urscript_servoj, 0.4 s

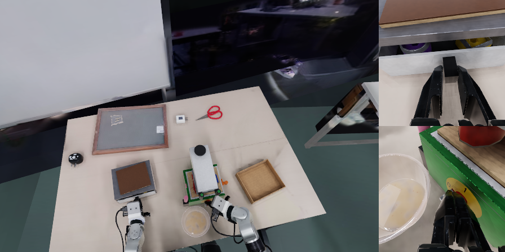R joints -9 -39 11 -21 15 37 51, 265 -88 56, 36 74 -57, 90 -44 0, 0. L joints 15 11 9 -39 -17 48 11, 272 224 37, 87 17 -47, 19 -98 0, 16. Camera 73 -4 1067, 50 1 -87, 3 -100 1
servoj([-0.1553, -0.6821, 0.1863, -0.3688, 0.2628, 0.6401, 0.8932]) # right
rq_move(255) # right
servoj([0.2666, 0.1887, 0.1528, -0.6860, -0.3051, 0.8433, 0.1872]) # left
rq_move(206) # left

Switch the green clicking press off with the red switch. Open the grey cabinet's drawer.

servoj([-0.1278, -0.7154, 0.1270, -0.4669, 0.3069, 0.7191, 0.9079]) # right
servoj([0.4148, 0.1658, 0.1059, -0.7757, -0.2854, 0.7798, 0.1919]) # left
rq_move(243) # left
